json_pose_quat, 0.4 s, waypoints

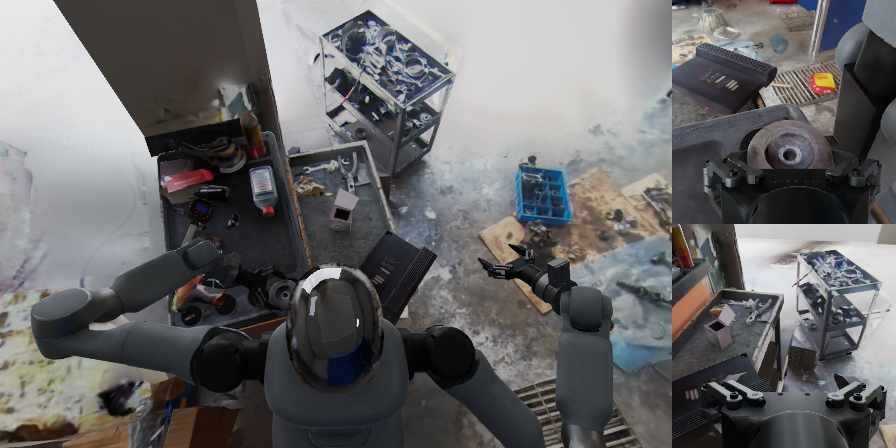R 304 -460 168, 74 32 -59, 38 -92 -2, 102. L 244 151 13, -19 -75 -63, -98 18 8, 98. Camera -127 -1 1198, 46 -1 -89, -3 -100 -1
{"right": {"position": [0.304, -0.460, 0.168], "rotation": [0.097, -0.874, -0.170, -0.444], "gripper": 0.102}, "left": {"position": [0.244, 0.151, 0.013], "rotation": [0.352, 0.592, -0.682, 0.246], "gripper": 0.098}}

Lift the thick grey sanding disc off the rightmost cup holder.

{"left": {"position": [0.324, 0.246, 0.111], "rotation": [0.292, 0.721, -0.542, 0.317], "gripper": 0.084}}
